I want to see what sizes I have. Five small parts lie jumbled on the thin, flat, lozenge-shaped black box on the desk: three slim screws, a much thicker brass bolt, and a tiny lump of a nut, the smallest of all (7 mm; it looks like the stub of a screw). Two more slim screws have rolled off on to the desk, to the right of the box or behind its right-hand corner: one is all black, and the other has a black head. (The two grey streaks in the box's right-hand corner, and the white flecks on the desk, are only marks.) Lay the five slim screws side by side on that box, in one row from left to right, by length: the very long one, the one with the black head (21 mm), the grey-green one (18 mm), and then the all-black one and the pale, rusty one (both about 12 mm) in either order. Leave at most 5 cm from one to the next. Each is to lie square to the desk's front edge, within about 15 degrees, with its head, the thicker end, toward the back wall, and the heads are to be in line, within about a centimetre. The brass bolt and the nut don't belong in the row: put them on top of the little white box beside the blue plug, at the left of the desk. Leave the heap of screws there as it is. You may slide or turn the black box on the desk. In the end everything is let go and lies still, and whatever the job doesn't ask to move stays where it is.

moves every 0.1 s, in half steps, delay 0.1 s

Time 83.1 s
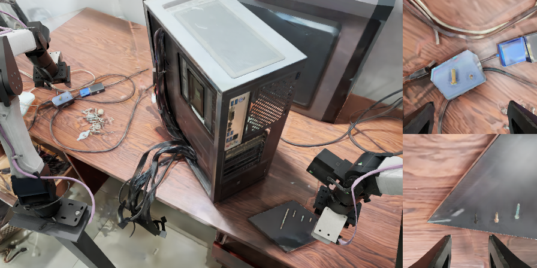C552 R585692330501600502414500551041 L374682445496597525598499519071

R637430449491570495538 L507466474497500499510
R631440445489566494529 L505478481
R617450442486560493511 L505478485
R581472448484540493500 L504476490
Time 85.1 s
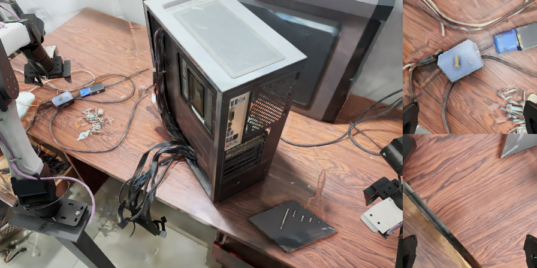C552 R613676322502600499448502586089 L375675441496597525598499519089

hold
hold
hold
hold
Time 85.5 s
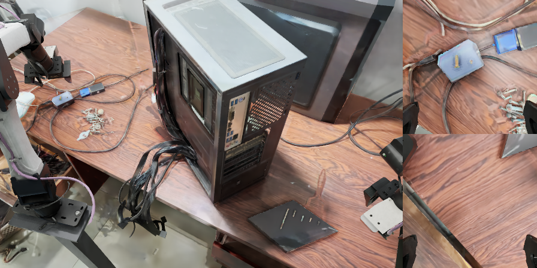C552 R613677322502600499448502586089 L375675441496597525598499519089

hold
hold
hold
hold
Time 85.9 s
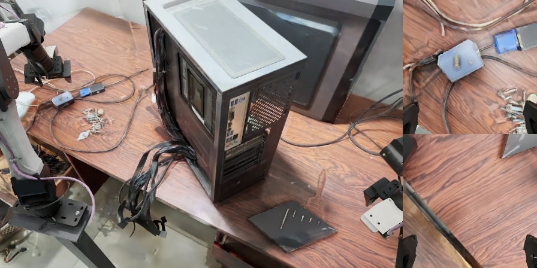C552 R613677322502600499448502586089 L375675441496597525598499519089

hold
hold
hold
hold
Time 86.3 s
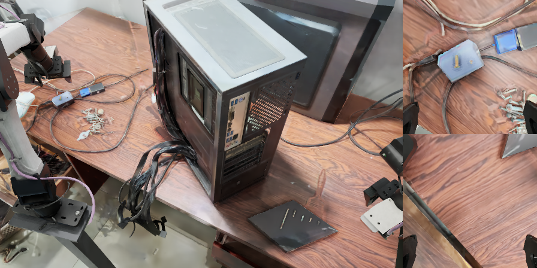C552 R613677322502600499448502586089 L375675441496597525598499519089

done
